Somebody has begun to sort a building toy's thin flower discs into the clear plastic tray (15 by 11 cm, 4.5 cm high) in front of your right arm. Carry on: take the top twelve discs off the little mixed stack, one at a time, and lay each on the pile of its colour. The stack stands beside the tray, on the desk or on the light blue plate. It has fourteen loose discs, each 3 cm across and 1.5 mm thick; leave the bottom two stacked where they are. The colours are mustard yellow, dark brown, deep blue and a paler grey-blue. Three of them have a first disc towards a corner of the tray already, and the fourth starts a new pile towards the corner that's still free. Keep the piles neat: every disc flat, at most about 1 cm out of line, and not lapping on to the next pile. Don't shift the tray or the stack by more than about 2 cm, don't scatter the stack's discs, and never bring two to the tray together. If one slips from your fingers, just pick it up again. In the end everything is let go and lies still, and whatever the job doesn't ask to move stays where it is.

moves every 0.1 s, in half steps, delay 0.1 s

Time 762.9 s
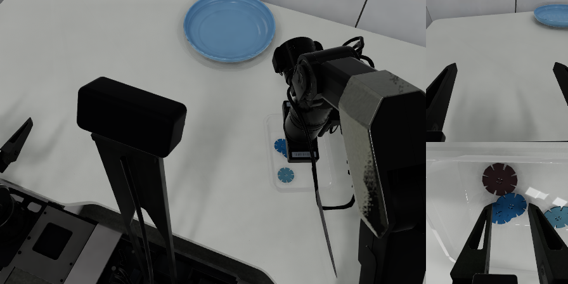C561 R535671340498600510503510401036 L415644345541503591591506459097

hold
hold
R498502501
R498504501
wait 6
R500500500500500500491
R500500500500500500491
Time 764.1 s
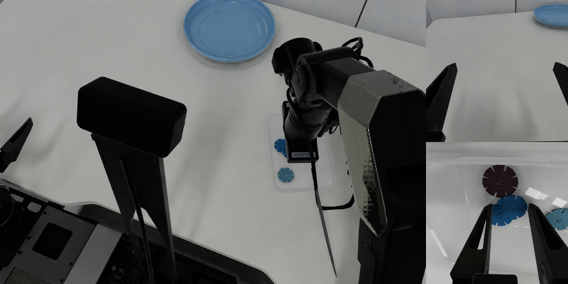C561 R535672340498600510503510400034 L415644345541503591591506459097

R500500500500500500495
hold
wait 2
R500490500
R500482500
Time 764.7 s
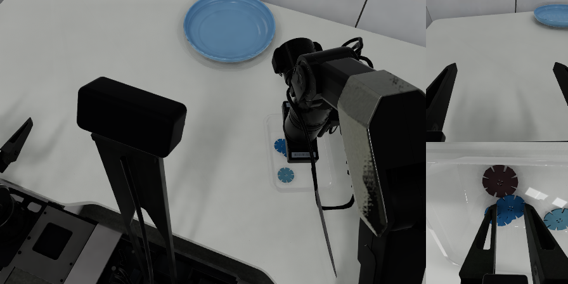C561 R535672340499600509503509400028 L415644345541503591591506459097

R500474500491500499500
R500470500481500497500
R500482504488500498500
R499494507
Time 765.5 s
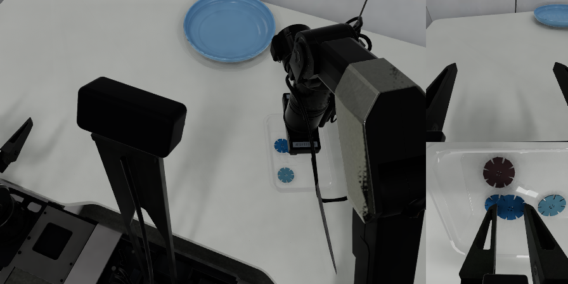C561 R535667340500600501503501400028 L415644345541503591591506459097

R494502507
R487506511
R488508509
R488508507
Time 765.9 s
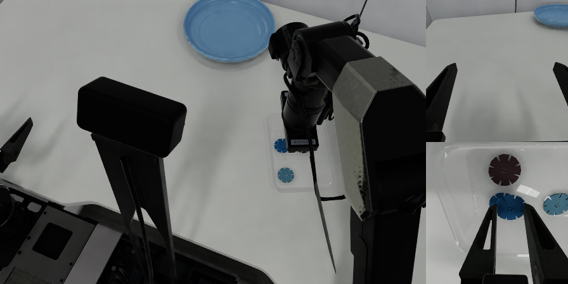C561 R534667341500600501503501400028 L415644345541503591591506459097

R488504509
R487506510
R491504506
R496508501
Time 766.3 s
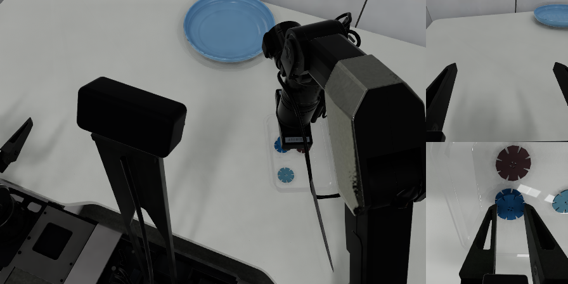C561 R532668343500600501503501400028 L415644345541503591591506459097

R498512501
R498510501
R499510498
R499508498
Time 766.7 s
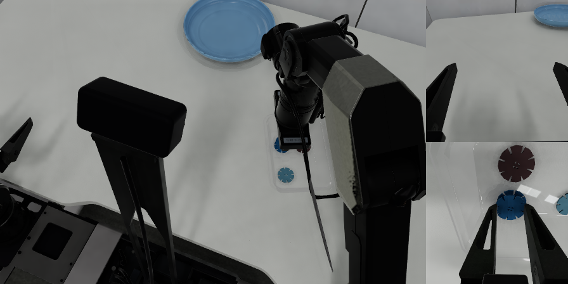C561 R532670344500600502503502400028 L415644345541503591591506459097

R499506498498502501514
R497504499498502501514
R498502501500500500508
hold
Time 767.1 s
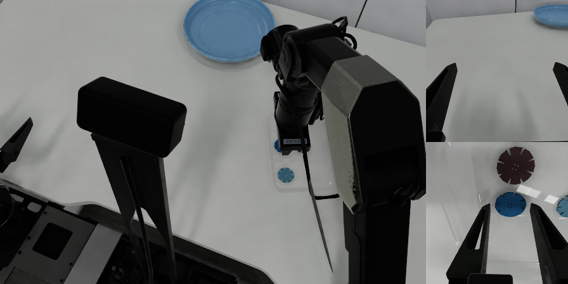C561 R532671343500600501503501400041 L415644345541503591591506459097

hold
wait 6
R502476499
R502450499
R526432483
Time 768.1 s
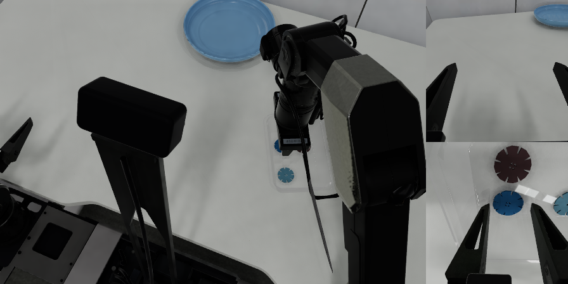C561 R532669343501600500503500400041 L415644345541503591591506459097

R549424467
R565450457
R567482456
R566500450
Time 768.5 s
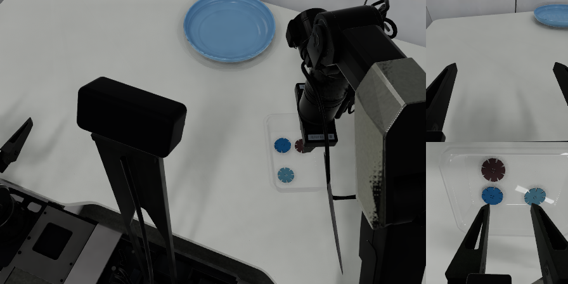C561 R540657337500600502504502400041 L415644345541503591591506459097

R548504464
R546502464
R555500461
R565500453
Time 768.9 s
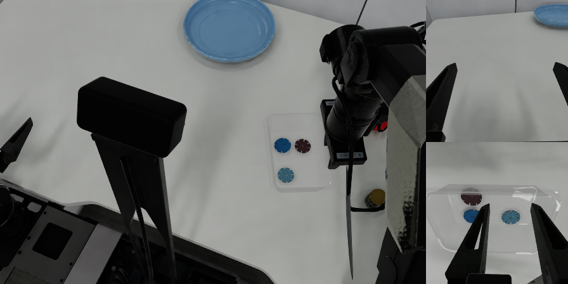C561 R548658331500600501505501400041 L415644345541503591591506459097

R547500466
R544506465
R550512463
R555514459
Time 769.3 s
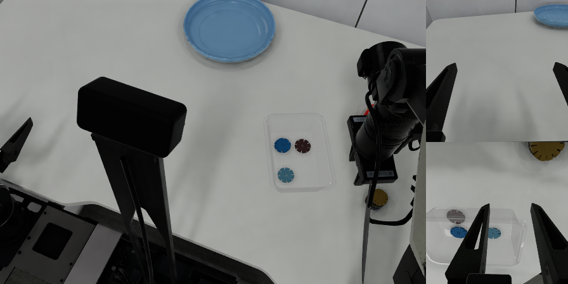C561 R559659322500600501505501400041 L415644345541503591591506459097

R543510468
R529516476
R521520483
R517520484
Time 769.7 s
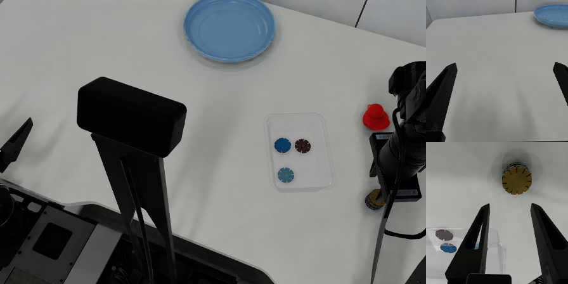C561 R566661317501600501504501400041 L415644345541503591591506459097

R515516488
R511512489
R508508493
R506508498
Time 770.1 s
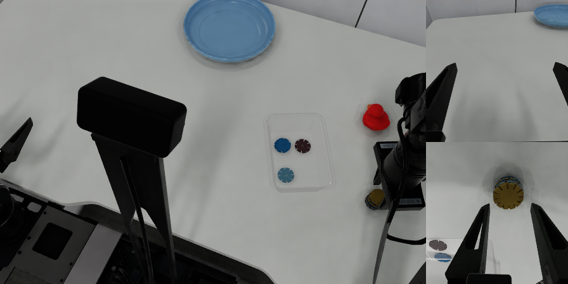C561 R568665315500600500504500400041 L415644345541503591591506459097

R505510502
R503512503
R503510501
R503510501
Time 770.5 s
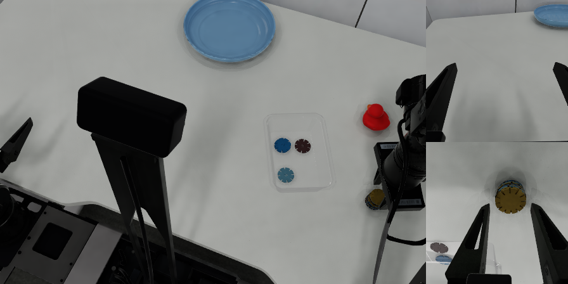C561 R569666316501600502503502400041 L415644345541503591591506459097

R502508499498502501494
R502504499498502501494
R503502497
hold
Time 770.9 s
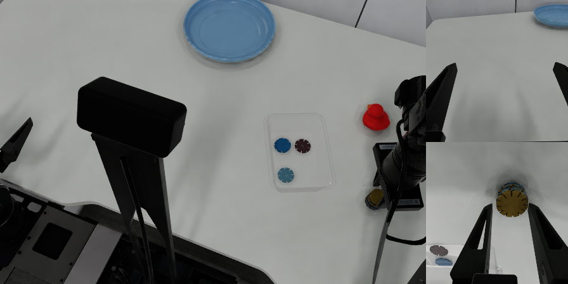C561 R569667316501600501503501400036 L415644345541503591591506459097

hold
hold
hold
hold
hold
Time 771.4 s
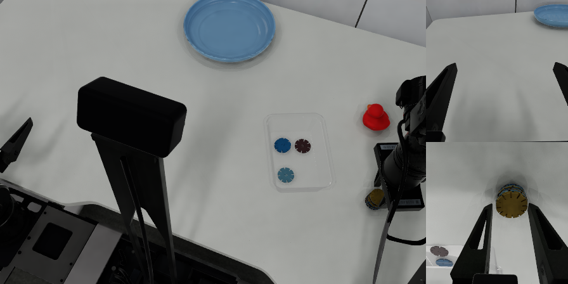C561 R569667316500600501503501400036 L415644345541503591591506459097

hold
R500502500
R500502500
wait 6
R500500500500500500491
R500500500500500500491
hold
hold
hold
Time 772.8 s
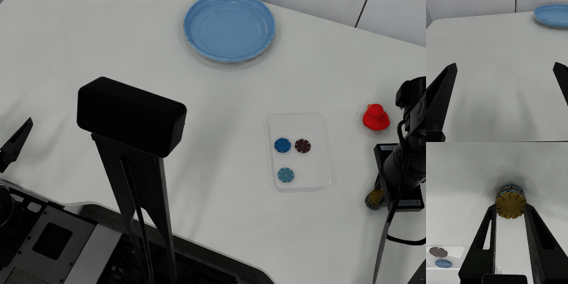C561 R569667316500600501503501400028 L415644345541503591591506459097

hold
R500492500
R500482500
R494456502
R492434507
R493452509
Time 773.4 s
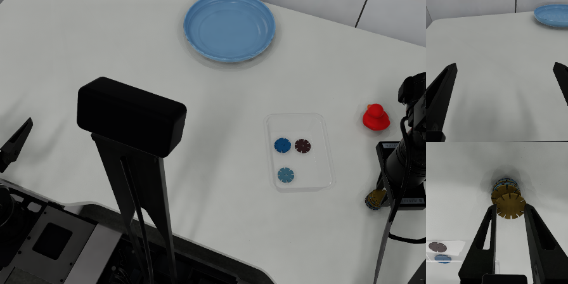C561 R569663315500600498502498400028 L415644345541503591591506459097

R495480509
R496496501
hold
hold
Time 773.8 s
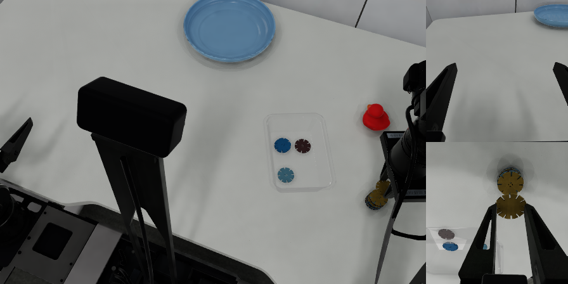C561 R569658316500600501502501400028 L415644345541503591591506459097

hold
hold
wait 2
R483496507
R465492516
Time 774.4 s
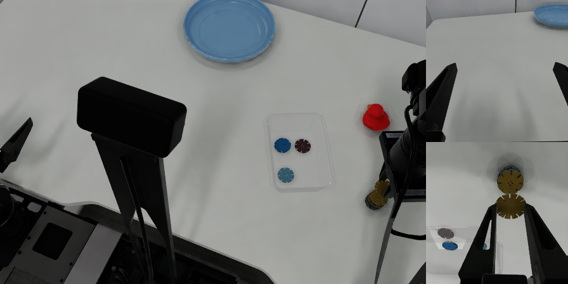C561 R568658316500600500503500400028 L415644345541503591591506459097

R445492524
R436496530
R439498526
R439500526
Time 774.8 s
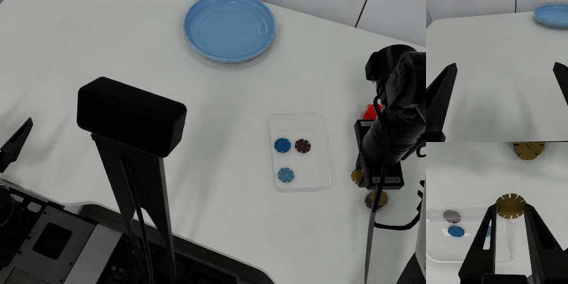C561 R557657321500600501501501400028 L415644345541503591591506459097

R434502529
R436504528
R454526520
R471542514
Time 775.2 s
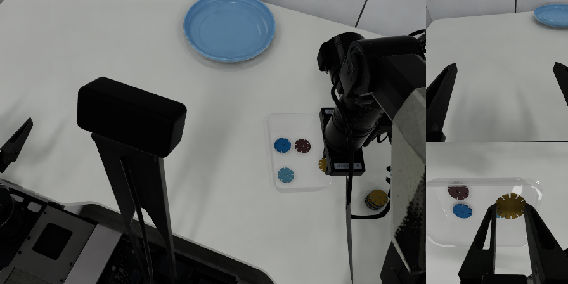C561 R546657326499600501501501400028 L415644345541503591591506459097

R480546508
R486534503
R494528500
R498526501
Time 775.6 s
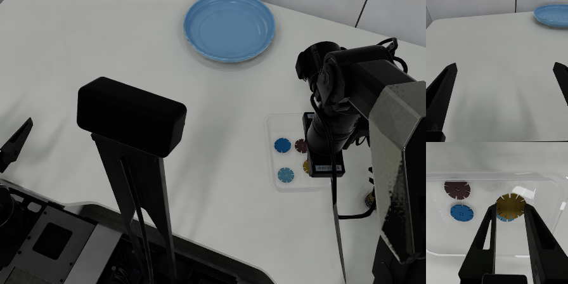C561 R541664328499600501502501400028 L415644345541503591591506459097

R499524498
R501522497
R502518499
R502516499
